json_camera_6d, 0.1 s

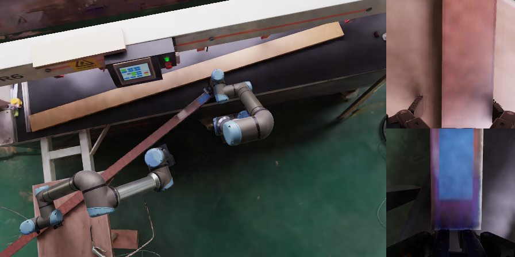R 148 -265 1749, 0 15 99, -62 -77 12, 14. L -886 578 1621, 0 15 99, -63 -77 11, 88. Camera 1701, 0 -15 -99
{"right": {"position": [0.148, -0.265, 1.749], "rotation": [-0.783, 0.614, -0.096, -0.622, -0.774, 0.120], "gripper": 0.014}, "left": {"position": [-0.886, 0.578, 1.621], "rotation": [-0.779, 0.620, -0.093, -0.627, -0.771, 0.114], "gripper": 0.088}}

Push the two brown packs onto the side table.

{"right": {"position": [0.137, -0.260, 1.749], "rotation": [-0.780, 0.618, -0.097, -0.626, -0.771, 0.119], "gripper": 0.014}, "left": {"position": [-0.885, 0.582, 1.621], "rotation": [-0.775, 0.624, -0.095, -0.632, -0.766, 0.119], "gripper": 0.087}}
